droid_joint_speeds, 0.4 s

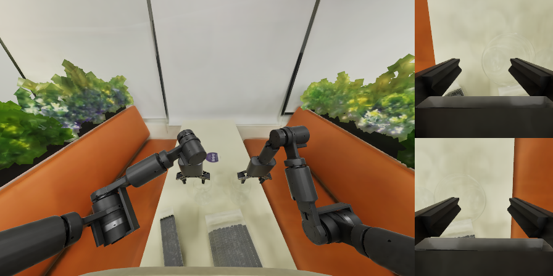R joints -45 96 80 -90 -1 118 10, 598 -217 143, 30 0 -95, 1 -100 0, 78. L joints -143 -113 147 -66 -19 103 -63, 596 68 139, 29 -1 -96, 0 -100 1, 78. Torso joints 89. Base. Camera 112 2 703, 85 0 -53, 1 -100 0

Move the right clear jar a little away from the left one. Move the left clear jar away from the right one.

[-0.03, -0.04, -0.03, 0.10, 0.07, -0.11, 0.04, 0.00, -0.02, 0.06, 0.07, 0.08, -0.08, -0.13, -0.02, 0.00, 0.000, 0.000, 0.000, 0.000]
